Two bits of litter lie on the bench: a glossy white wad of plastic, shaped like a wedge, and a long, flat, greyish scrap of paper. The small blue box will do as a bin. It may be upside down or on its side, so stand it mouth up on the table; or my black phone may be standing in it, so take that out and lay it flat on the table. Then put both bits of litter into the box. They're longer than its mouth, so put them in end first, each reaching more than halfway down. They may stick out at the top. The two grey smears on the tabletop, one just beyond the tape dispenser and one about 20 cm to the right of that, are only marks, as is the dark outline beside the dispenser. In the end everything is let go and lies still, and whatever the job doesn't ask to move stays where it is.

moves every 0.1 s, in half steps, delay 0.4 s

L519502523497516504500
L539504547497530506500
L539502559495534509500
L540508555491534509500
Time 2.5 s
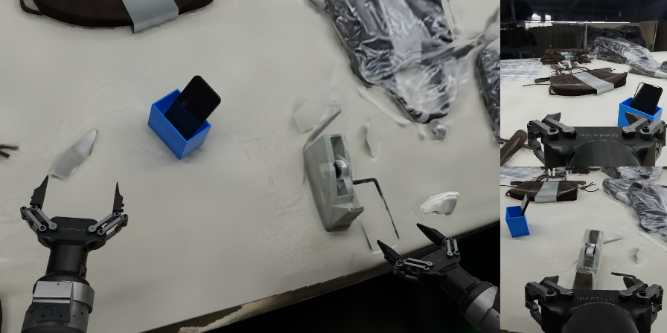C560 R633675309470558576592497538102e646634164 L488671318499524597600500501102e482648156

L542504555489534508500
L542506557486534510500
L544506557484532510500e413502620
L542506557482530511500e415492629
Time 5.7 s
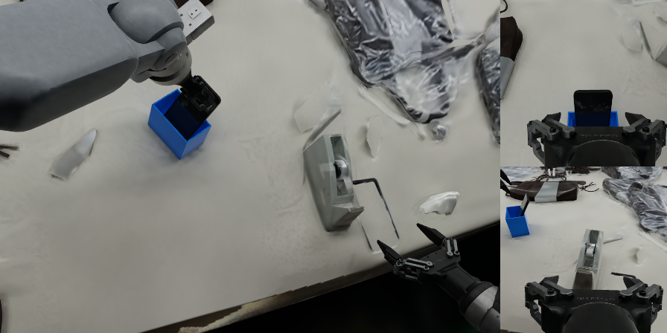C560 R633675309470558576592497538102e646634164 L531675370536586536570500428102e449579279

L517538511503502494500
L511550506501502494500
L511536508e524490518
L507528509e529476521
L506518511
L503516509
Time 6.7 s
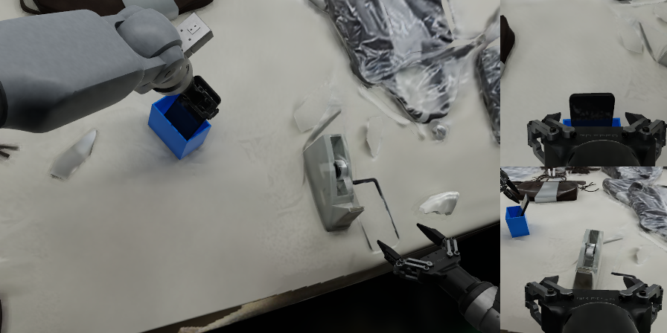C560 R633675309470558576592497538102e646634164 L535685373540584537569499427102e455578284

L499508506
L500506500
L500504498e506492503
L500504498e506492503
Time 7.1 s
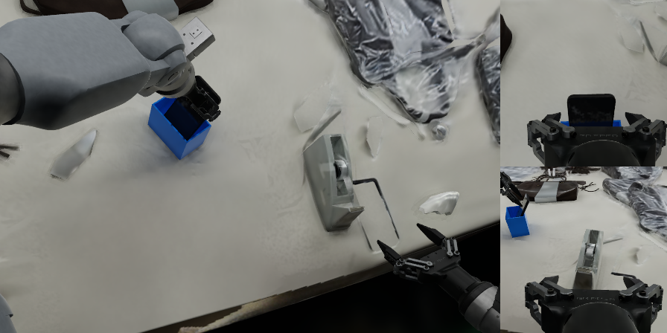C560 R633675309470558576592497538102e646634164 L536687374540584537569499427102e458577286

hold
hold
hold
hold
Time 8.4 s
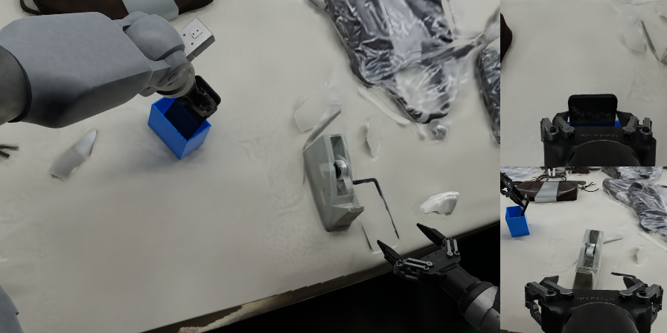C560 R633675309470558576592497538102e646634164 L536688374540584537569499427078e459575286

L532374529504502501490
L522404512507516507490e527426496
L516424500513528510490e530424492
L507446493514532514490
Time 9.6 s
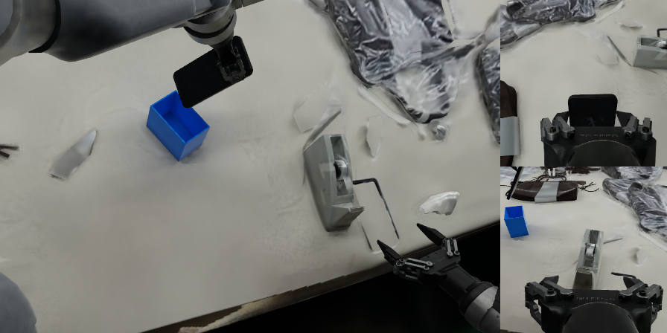C560 R633675309470558576592497538102e646634164 L545653372539586533530522407078e468547282

L524510465512534514490
L521518467512534514490e500504502
L519520469512534514490e495510503
L521524467510534512490
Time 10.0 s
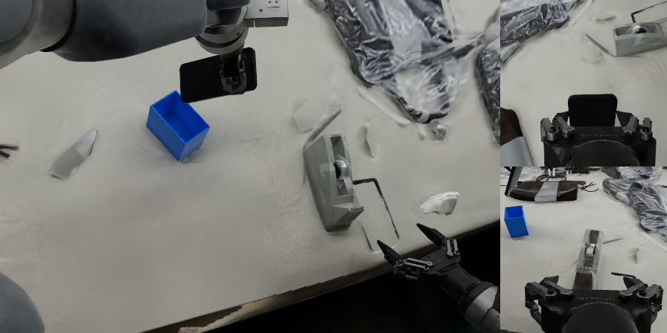C560 R633675309470558576592497538102e646634164 L548653366538587531507531405078e470543281

L516524472512534514490
L516528474512534514490
L518528474512534514490e503512509
L514530478512534514490e498520510
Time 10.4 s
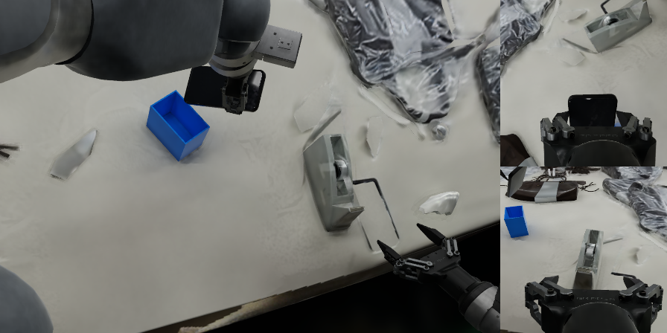C560 R633675309470558576592497538102e646634164 L551659359536589529476539411078e473543282

L518532474510534512490
L513530480512534512490
L516534478512534514490
L514536478512534514490e502524512
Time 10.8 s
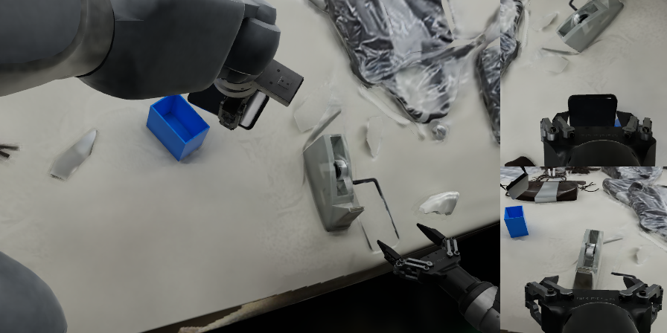C560 R633675309470558576592497538102e646634164 L554664355533590528454542422078e475543283

L514536478512534514490e496532514
L513536480510532512490
L510534485512534512490
L513536484512534514490e506526513
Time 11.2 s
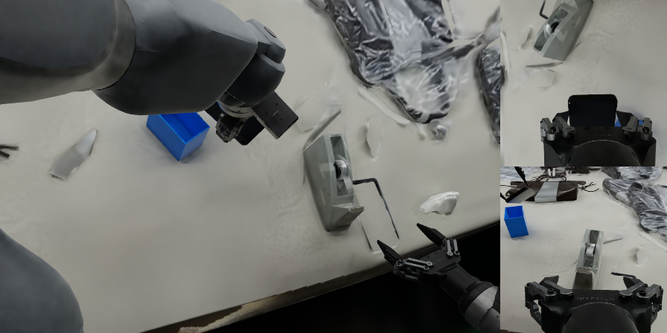C560 R633675309470558576592497538102e646634164 L556672351531591529431542441078e478545286

L511538481512534514490e500534514
L515536482510532512490
L510536487512532512490
L510538485512534514490e504534513
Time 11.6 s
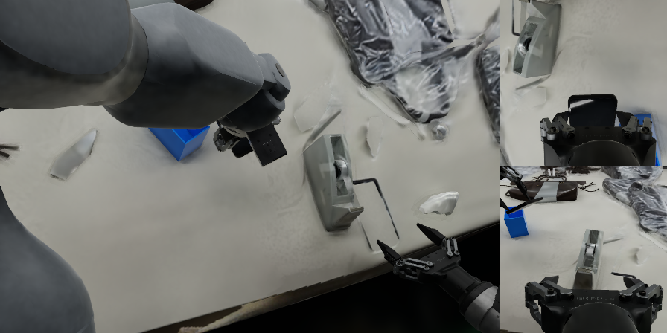C560 R633675309470558576592497538102e646634164 L557681348528592529414537466078e481550289

L508540485510534514490e494544513
L512538488510532512490
L507536493512532512490
L509538491512534514490e502538512
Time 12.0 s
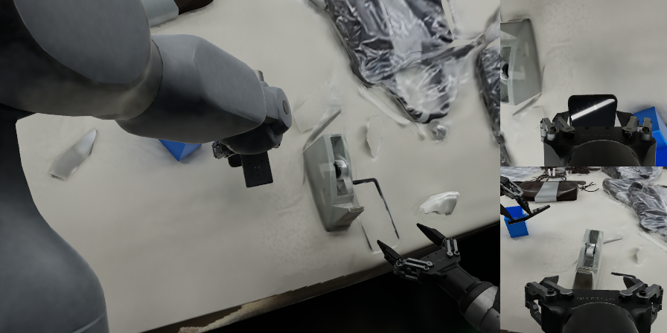C560 R633675309470558576592497538102e646634164 L559687345525592531405530489078e483554291

L505540491512534514490e490550511
L507540493510532512490
L503538496512532512490
L507540495512534514490e501544508
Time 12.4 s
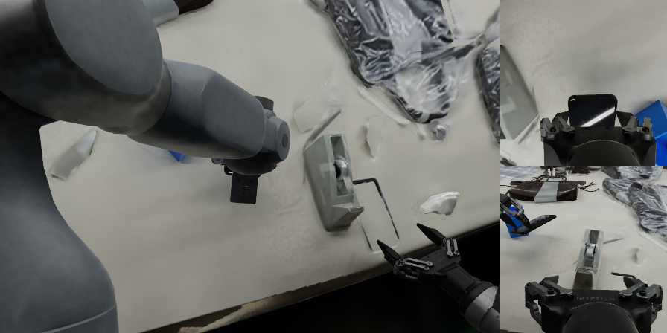C560 R633675309470558576592497538102e646634164 L560696343524592532403520515078e485561294

L507540493512534514490e489554508
L505536497507520507490
L499528504506508503490
L499524506504504503490e478548501
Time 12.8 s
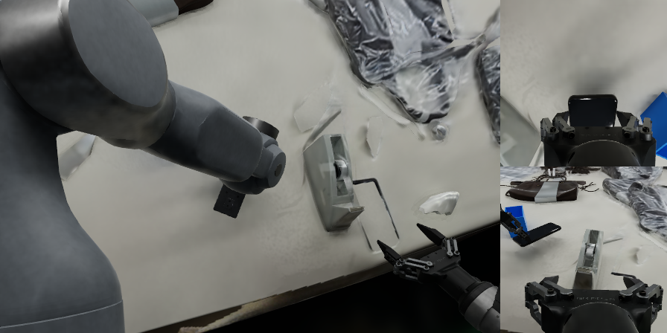C560 R633675309470558576592497538102e646634164 L562705341522591534410506543078e486569296

L506520501502504500490e470554497
L501514504500502498490
L499510508
L499510508504502501490e479536495
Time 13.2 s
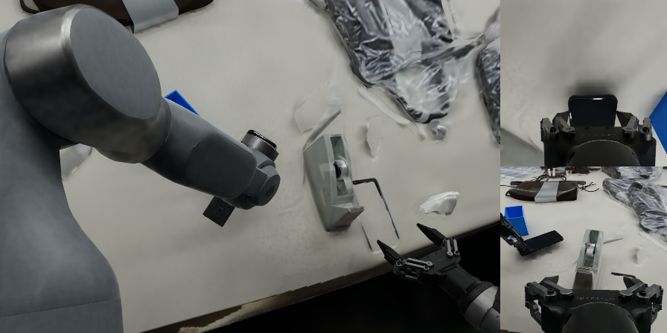C560 R633675309470558576592497538102e646634164 L562711340522591535414501551078e485576297

L499512506e475544494
L500512502500500500490
L497504508
L495504503e484518496
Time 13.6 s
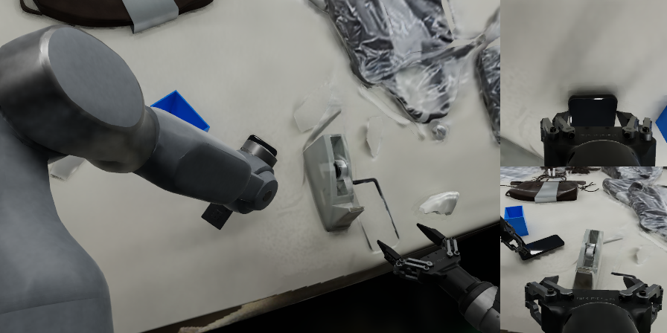C560 R633675309470558576592497538102e646634164 L563715340522591535415500553078e482583296

Le484518496
L496502499
L494502499
L494502499
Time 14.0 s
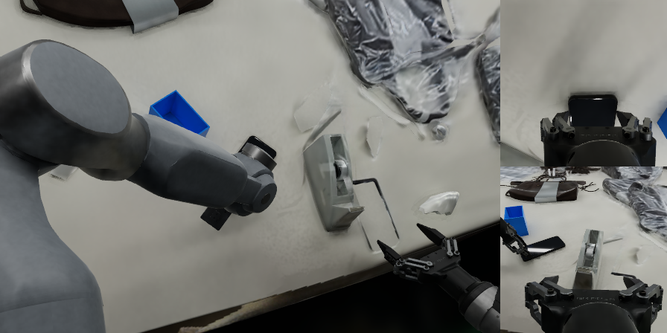C560 R633675309470558576592497538102e646634164 L563716341522591536416499554078e480588296

L496502499
L496502499
L496502499
L496502499
L496502497
L498502498
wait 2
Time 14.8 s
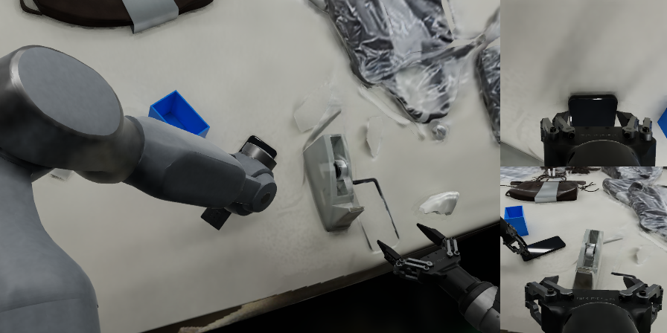C560 R633675309470558576592497538102e646634164 L563716341522591536415500553078e479589295

hold
L498502498500500500525
L498502498500500500525
L500500500500500500521
L501496504502500500507
L501496506
L503496505
L504496503
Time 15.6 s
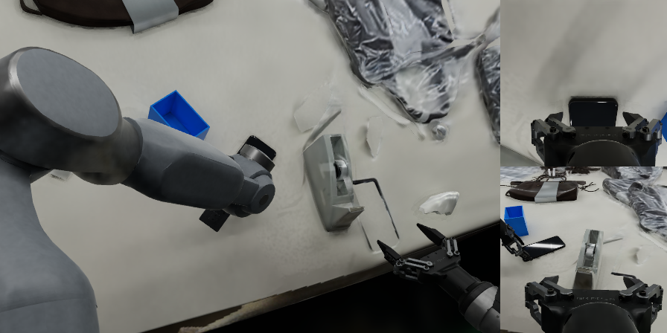C560 R633675309470558576592497538102e646634164 L562717340522591535415500553101e479589295

L493452495
L482408487498500500500
L456394495493500503500
L437406500491500507500e432446469
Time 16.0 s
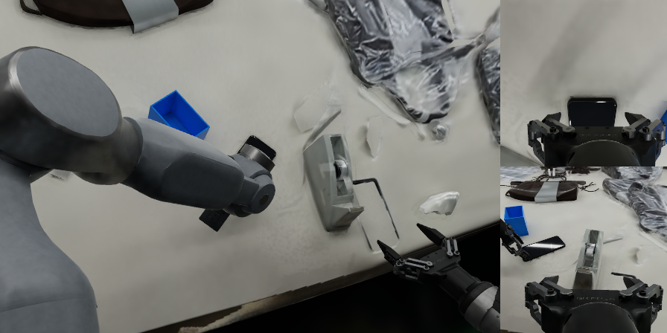C560 R633675309470558576592497538102e646634164 L562715340522591535415500553101e476585295

L430434509491498507500e438466470
L436456510493498505500
L438466509493500505500
L457478505495498503500
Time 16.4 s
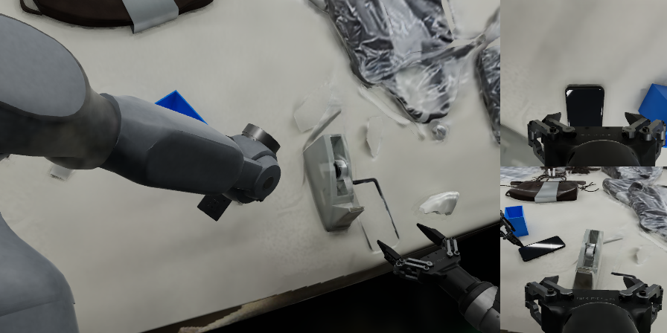C560 R633675309470558576592497538102e646634164 L554698340519593532415499553101e470577292

L452486507493498505500
L437490504491500507500e486468484
L420484518493496507500e481458479
L446490512497496506500
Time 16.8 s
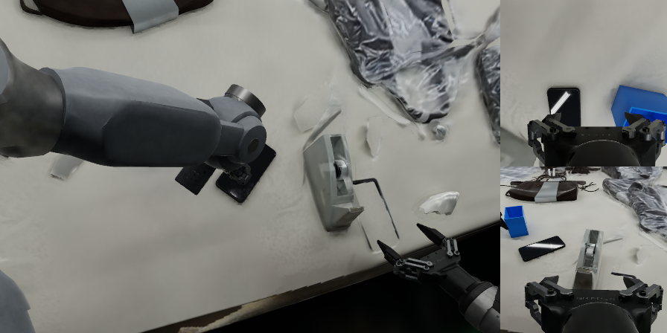C560 R633675309470558576592497538102e646634164 L543690342516594528415499552101e461570287

L448496510495498503500
L434500508493498505500
L416498517493496507500e496462485
L448498510495498505500e515456496
